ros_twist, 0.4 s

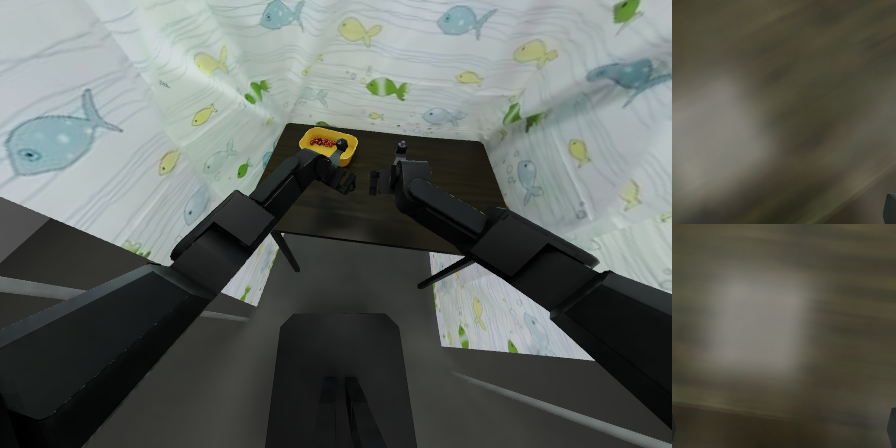R 606 -149 148, 51 -3 -86, -6 -100 0, 99. L 663 1 112, 33 -49 -80, -65 -73 18, 99. Base. Camera 217 24 598, 50 -1 -87, 0 -100 0

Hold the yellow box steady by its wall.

right_twist: {linear: {x: 0.000, y: 0.000, z: 0.000}, angular: {x: 0.00, y: 0.00, z: 0.00}}
right_gripper: {position: 0.099}
left_twist: {linear: {x: 0.000, y: 0.000, z: 0.000}, angular: {x: 0.00, y: 0.00, z: 0.00}}
left_gripper: {position: 0.099}
cmd_vel: {linear: {x: 0.048, y: -0.016}, angular: {z: 0.053}}
